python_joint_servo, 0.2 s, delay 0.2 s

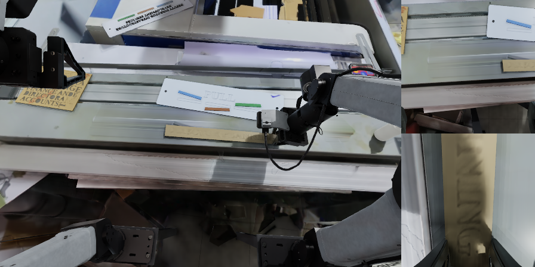R joints -3 105 61 -47 -15 -90, 305 -200 15, -1 26 -97, 100 -4 -2, 34. L joints 12 76 99 -85 7 12, 269 270 323, 49 -2 -87, -3 -100 1, 98. Camera 57 3 565, 42 4 -91, 5 -100 -3
right.servo_j([-0.047, 1.841, 1.066, -0.814, -0.262, -1.577])
right.gripper.move(0.034)
left.servo_j([0.216, 1.321, 1.732, -1.484, 0.122, 0.212])
left.gripper.move(0.098)

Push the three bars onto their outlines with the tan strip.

right.servo_j([-0.047, 1.807, 1.121, -0.908, -0.262, -1.575])
right.gripper.move(0.000)
